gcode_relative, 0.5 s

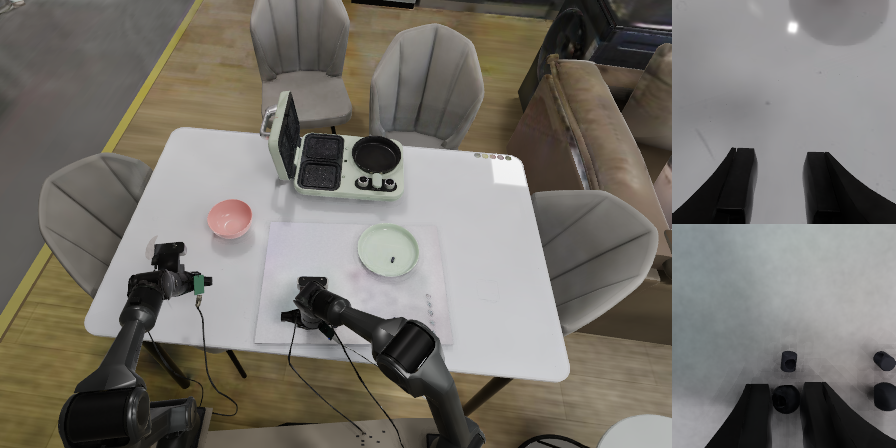R 261 32 23, 10 1 -100, 7 -100 0, 14. L 292 347 143, 47 9 -88, 17 -98 -1, 23. Camera -99 -29 1029, 56 3 -83, 9 -100 3

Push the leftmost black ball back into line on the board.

T1 G91 G1 X-0.2 Y-0.1 Z0.4 A0.1 B-0.4 C0.2 S26.6
T2 G91 G1 X0.0 Y0.0 Z0.0 A0.0 B0.0 C0.0 S23.3
